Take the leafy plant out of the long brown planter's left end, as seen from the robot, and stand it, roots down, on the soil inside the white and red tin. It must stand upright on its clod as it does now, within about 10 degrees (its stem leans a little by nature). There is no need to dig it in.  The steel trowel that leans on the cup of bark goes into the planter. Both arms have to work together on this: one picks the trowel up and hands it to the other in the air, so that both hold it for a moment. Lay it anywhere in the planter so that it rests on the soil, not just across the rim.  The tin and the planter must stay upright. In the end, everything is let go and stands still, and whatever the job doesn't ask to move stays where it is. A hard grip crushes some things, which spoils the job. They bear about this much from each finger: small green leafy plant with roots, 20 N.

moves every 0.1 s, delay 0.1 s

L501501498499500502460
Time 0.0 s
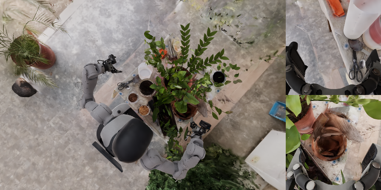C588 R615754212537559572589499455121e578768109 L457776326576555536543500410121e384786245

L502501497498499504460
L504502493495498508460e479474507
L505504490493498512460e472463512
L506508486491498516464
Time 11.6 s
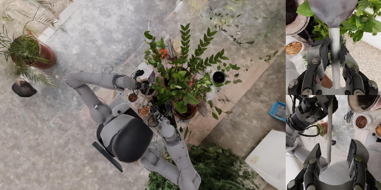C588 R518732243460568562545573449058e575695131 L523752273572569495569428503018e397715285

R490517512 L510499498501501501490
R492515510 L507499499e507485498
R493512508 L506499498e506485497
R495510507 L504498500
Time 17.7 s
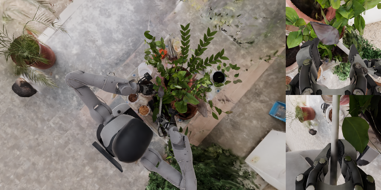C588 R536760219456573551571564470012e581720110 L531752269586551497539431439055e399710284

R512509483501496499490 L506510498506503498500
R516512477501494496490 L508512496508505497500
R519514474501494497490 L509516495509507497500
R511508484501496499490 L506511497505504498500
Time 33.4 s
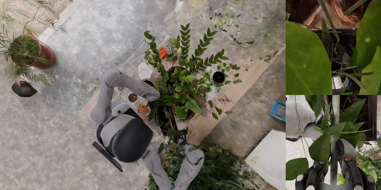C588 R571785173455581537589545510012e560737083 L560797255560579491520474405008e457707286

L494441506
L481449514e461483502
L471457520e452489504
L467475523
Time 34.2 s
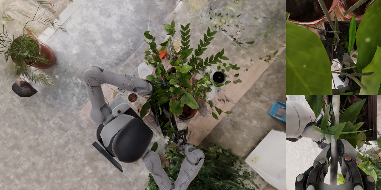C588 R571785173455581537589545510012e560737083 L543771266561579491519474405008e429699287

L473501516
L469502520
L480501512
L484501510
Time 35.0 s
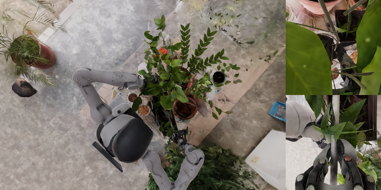C588 R571785173455581537589545510012e560737083 L526772276561579491519474405008e411704286

L492500506
L495501504
L495501503
L495500503
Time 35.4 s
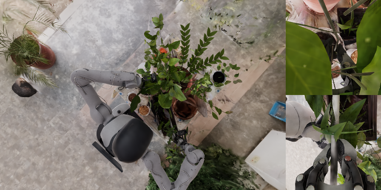C588 R571785173455581537589545510012e560737083 L524772278561579491519474405008e407706286

L495500503
L495500503
L494500503
L495500503
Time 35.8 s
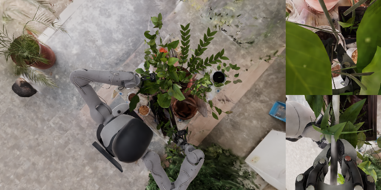C588 R571785173455581537589545510012e560737083 L522772279561579491519474405008e406707286

L498500502
hold
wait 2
R498504503 L499504500
R497508507 L499509500
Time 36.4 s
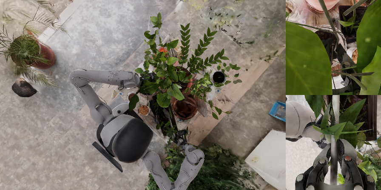C588 R571786174455581537589545510012e561737083 L522772279561579491519474405008e405708286

R493517515 L500520499
R490524521499498500490 L500528499
R490517514 L498521498
R491519512 L498522498
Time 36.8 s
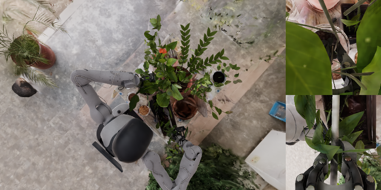C588 R570792179456582537589544510012e564738086 L522780279561579491520475405008e406709287

R493527515e513500511 L500528499
R490530515500498501490 L499533498
R490532511 L499533498
R493533508 L499532499
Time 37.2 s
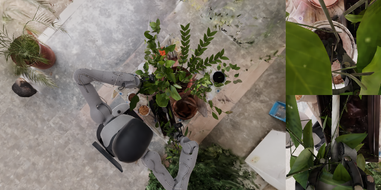C588 R567803186456582537590543511012e569739090 L522791279562578492519475405008e409711289

R494531505 L498531499
R496520503 L499520498
R497516501 L499515499
R499516501 L500513500
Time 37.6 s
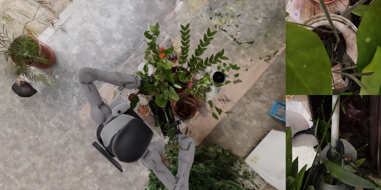C588 R566812187455582537589544511012e571741092 L522799279561579491519474405008e412713291

R498516500 L499514500
R498514500 L499512499
R498511500 L500510500
R499509500 L500508500
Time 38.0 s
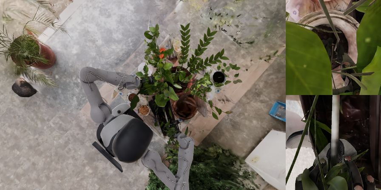C588 R566818187455582537589544511012e573742093 L522804279561579491519474405008e414714292

R499505500 L500505500
R499505500 L500504500
R499505500 L500504500
R499506500 L500505500
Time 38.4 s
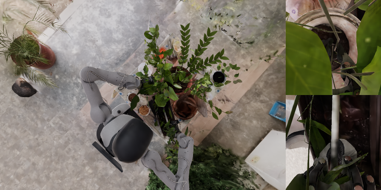C588 R566820187455581537589544511012e573742094 L522806279561579491519474405008e415715292

R499507499 L500505500
R499507499 L500505500
R499505499 L500503500
R499503499
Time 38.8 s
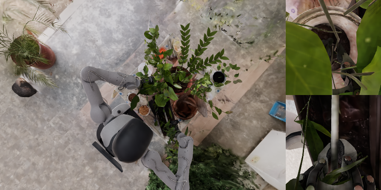C588 R566821187455581537589544511012e573742094 L522807279561579491519474405008e416715292

R499503499
R499502499
R499502499
hold
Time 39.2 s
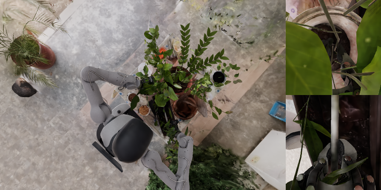C588 R566822187455581537589544511012e574743095 L522808279561579491519474405008e416715292

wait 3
R500500500499499500523 L500500500500500500516
R500500500499499500523 L500500500500500500516
R500499501501500500519 L500500500500500500512
R501498501
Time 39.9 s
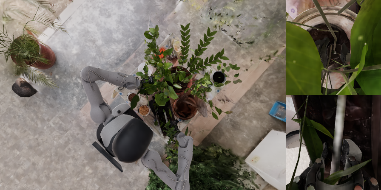C588 R566822187455582536589544512033e574743095 L522807279561579491519474405023e416715292

hold
hold
hold
hold
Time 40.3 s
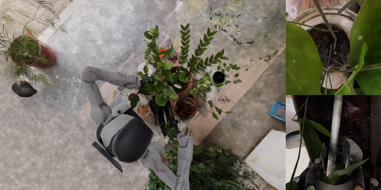C588 R566822187455582536589544512034e574743095 L522807279561579491519474405023e416715292

hold
R501495500 L496495500
R502491499 L493490501
R505479497 L486477502
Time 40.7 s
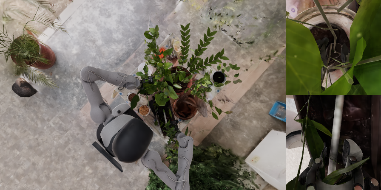C588 R566820187454581536589545512034e573742094 L520806279561579491519474405023e412715291

R507469495 L480467503
R510459492 L474458505500501499500
R510454489 L469455505
R509454483500502499500 L465457507500503498500
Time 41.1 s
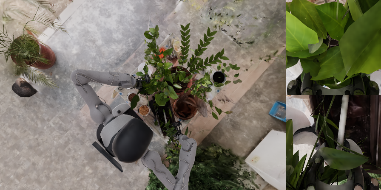C588 R568808184453581535588546512034e570740091 L511794280559580490518474405023e399718286

R507455478 L463459506500505498500
R505461478501502498500 L466464507500505498500
R505466480501502498500 L470466506500505497500
R503478486e485483491 L479476506501503497500
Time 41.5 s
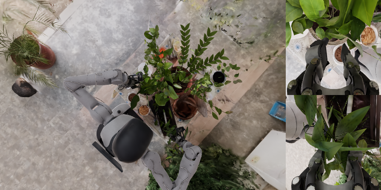C588 R569789175454581536589545511034e562735084 L494779282558580484509474404023e381735276

R503486492e490483495 L487483505
R501496494 L494492501
R500500497 L499496500
hold
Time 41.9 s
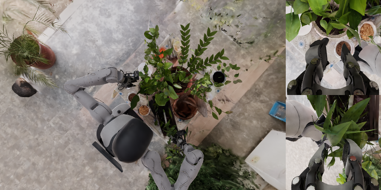C588 R570786173455582537589544510034e559731083 L491775283560579485509475404023e378743273

hold
hold
hold
hold
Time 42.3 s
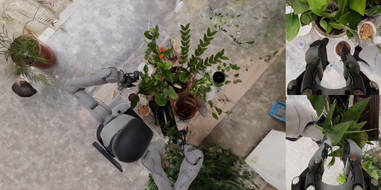C588 R570786173455582537589544510034e559731083 L491774283560579485509474404023e378743273

hold
hold
hold
hold
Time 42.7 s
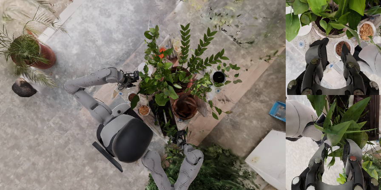C588 R570786173455582537589544510034e559731083 L491774283560578484509474404023e378743273

hold
hold
hold
hold
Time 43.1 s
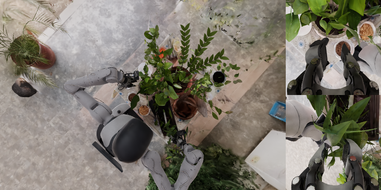C588 R570786173455582537589544510034e559731083 L491774283560578484509474404023e378743273

done
